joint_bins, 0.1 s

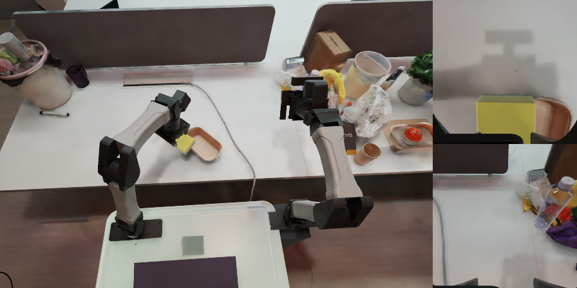R joints -1 73 79 -45 0 1, 340 -312 251, 78 -2 -63, -2 -100 0, 74. L joints -29 110 97 -72 -14 -81, 329 124 117, 18 18 -97, 79 -61 4, 56. Camera -162 2 957, 48 -3 -88, -7 -100 0

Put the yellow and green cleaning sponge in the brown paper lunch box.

128 128 128 128 128 128 255 124 136 139 125 128 127 158
